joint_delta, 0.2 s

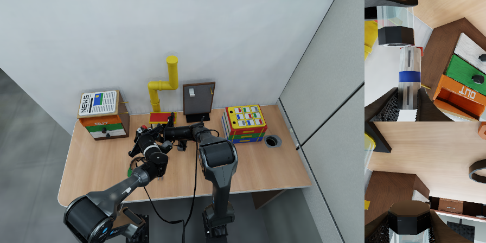R joints 5 106 -52 87 50 39, 356 69 104, 28 81 -52, -96 22 -18, 36. L joints -42 75 -35 84 55 37, 325 118 194, 84 36 -41, -52 76 -39, 20. Camera -118 -34 916, 55 -2 -83, -7 -100 -2

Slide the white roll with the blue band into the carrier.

R503505510501500505464 L494500491502514499493
